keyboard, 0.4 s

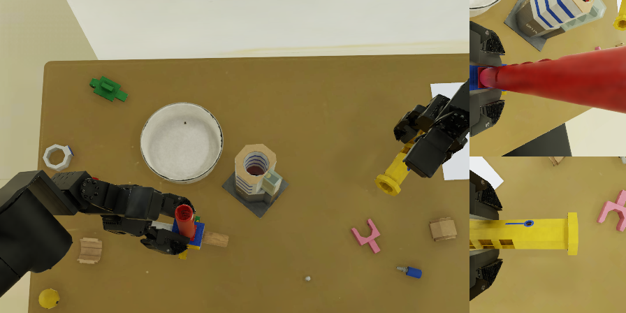R 349 1080 322, -8 100 -3, -78 -5 63, 35. L -89 1058 159, 66 74 -13, -18 0 -98, 27. Camera 1156, 0 96 27, 100 0 0

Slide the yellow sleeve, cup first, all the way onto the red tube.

R> a25 r37 s11 i2 q9 j7 x35 L> r6 w1 q10 j1 x27
